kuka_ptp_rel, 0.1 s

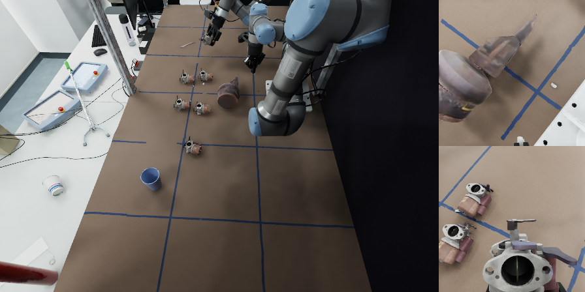R joints 43 -87 107 -44 104 40, 502 -334 155, 42 29 -86, 47 -88 -7, 66. L joints -15 -136 -121 -56 -101 -25, 234 49 226, -3 2 -100, -81 -58 1, 7. Camera 364 1093 1017, 3 -56 -83, -100 -4 -1

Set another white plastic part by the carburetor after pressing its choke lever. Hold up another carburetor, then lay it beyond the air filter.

R: PTP_REL {A1 -1.27, A2 0.19, A3 0.05, A4 3.39, A5 -2.55, A6 -1.28}
R: GRIP(25.7)
L: PTP_REL {A1 -2.04, A2 -3.02, A3 2.73, A4 1.49, A5 -2.26, A6 -1.42}
L: GRIP(0.0)
